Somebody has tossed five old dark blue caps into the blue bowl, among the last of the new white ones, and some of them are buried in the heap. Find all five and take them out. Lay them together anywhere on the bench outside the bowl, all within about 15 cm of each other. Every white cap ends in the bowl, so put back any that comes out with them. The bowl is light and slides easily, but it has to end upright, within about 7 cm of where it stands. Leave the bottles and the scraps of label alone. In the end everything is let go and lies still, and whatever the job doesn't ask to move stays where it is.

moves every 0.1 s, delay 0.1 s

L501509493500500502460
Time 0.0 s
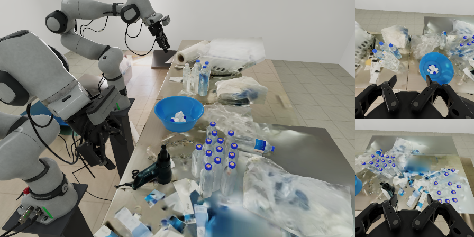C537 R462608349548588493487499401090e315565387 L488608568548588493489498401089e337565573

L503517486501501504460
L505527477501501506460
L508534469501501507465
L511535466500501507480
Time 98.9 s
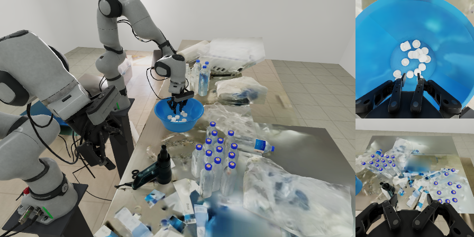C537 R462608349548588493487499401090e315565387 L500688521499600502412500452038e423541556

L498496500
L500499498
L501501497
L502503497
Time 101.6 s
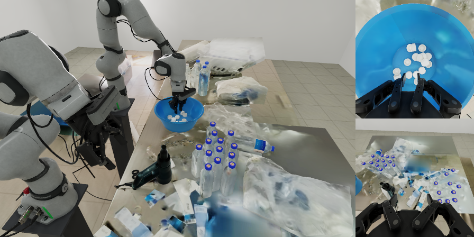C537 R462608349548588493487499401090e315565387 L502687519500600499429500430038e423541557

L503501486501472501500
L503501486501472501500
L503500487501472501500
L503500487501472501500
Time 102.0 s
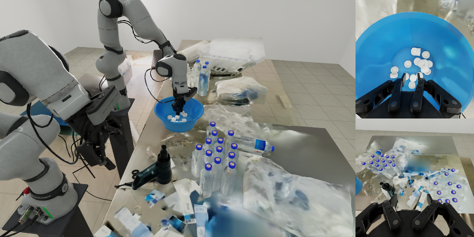C537 R462608349548588493487499401090e315565387 L503687516500600499451499413038e425542556

L503500488501472501500
L503500488501472501500
L503501488501472501500
L503501487501472501500
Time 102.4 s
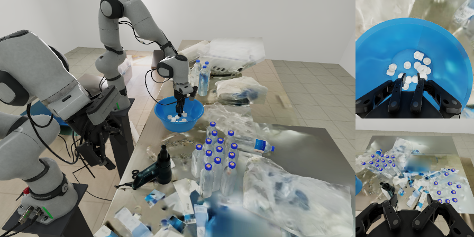C537 R462608349548588493487499401090e315565387 L505687513500600499477499403038e426543554

L503501487501472501500
L503500487501473501500
L503500488501474501500
L502500490501480501500
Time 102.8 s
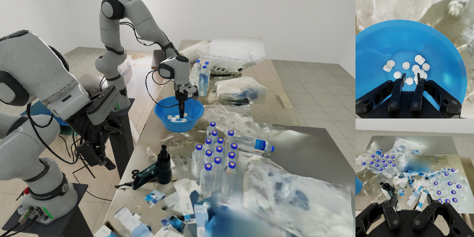C537 R462608349548588493487499401090e315565387 L507688510500600499503499400038e428544553

L502500490501480501500
L502500490501478501500
L501499491501481501500
L500499493501488501500
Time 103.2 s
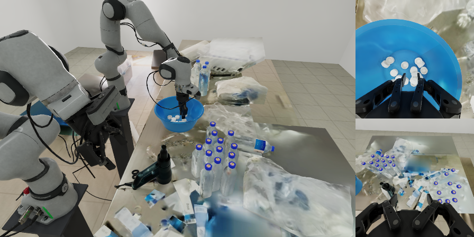C537 R462608349548588493487499401090e315565387 L508688508500600499524499403038e429545552

L498499495501493501500
L498499496501496501500
L497499496501497500500
L497499496
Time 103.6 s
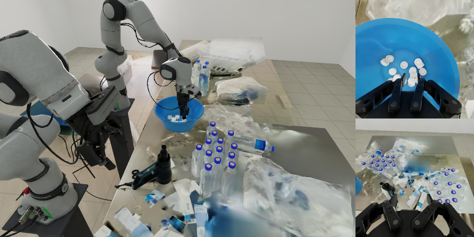C537 R462608349548588493487499401090e315565387 L508688508500600499530499405038e430545552

L497499497
L498499498
hold
L500499502
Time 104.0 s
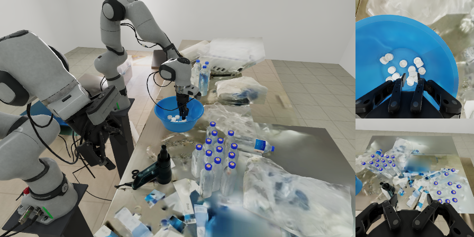C537 R462608349548588493487499401090e315565387 L508688506499600500532500405038e430545551

L501499502
L500499502
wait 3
L500502501500498500500
L499505502500496500500
L499506502500496500500
L499509502500495500500
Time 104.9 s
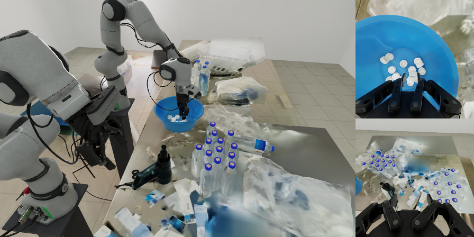C537 R462608349548588493487499401090e315565387 L508688507499600500534500406038e430545551

L499512502500494500500
L499513502500494500500
L500514501500496500500
L501514500
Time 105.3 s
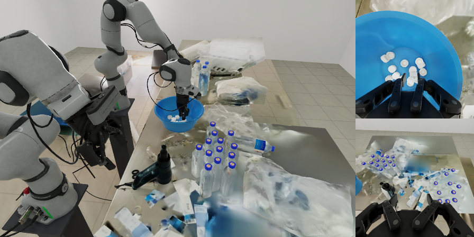C537 R462608349548588493487499401090e315565387 L507690507498600501539501408038e431545551

L502513499
L503514498
L503514498
L503513498
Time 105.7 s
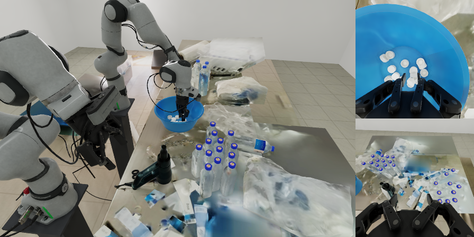C537 R462608349548588493487499401090e315565387 L507692508498600501540502408038e432546550

L503514498
L503514498
L503513498
L503513498
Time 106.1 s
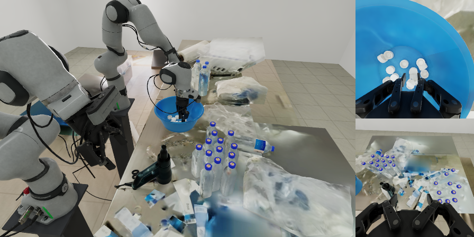C537 R462608349548588493487499401090e315565387 L507695508497600501540502408038e434547549

L503514498
L504512498
L504510498
L503508498
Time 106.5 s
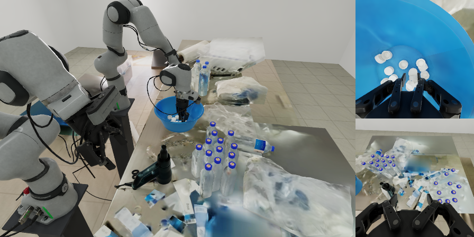C537 R462608349548588493487499401090e315565387 L507697508498600500540501408038e435548549

L503507499
L504506498
L502505502
L500504505
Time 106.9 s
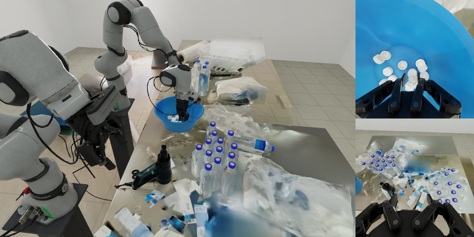C537 R462608349548588493487499401090e315565387 L507698507498600500540501408038e436549548

L499502506
L497500508
L495499510
L495499510
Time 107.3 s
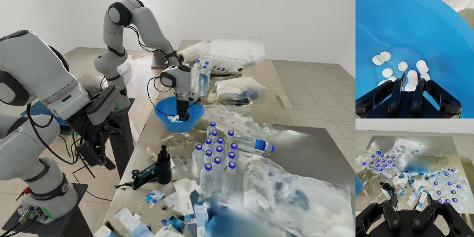C537 R462608349548588493487499401090e315565387 L507699508498600500541501409038e437549548

L493498511
L492498512
L492497512
L492496513
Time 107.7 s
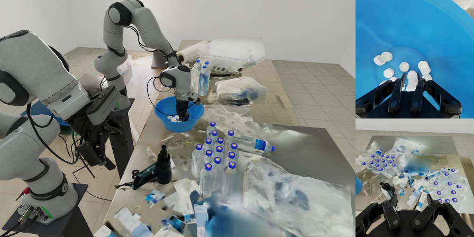C537 R462608349548588493487499401090e315565387 L507700509498600500541501409038e437549548

L492495514
L492494514
L492493515
L491492516500503499500
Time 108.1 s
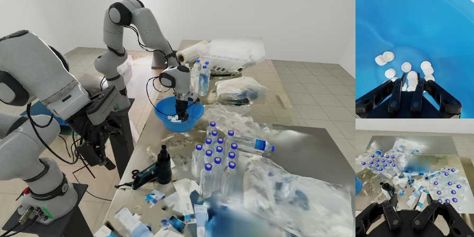C537 R462608349548588493487499401090e315565387 L506701511498600501542501409038e437549548

L492491515500503499500
L492491513500503499500
L493491511499503499500
L494491510499503498500
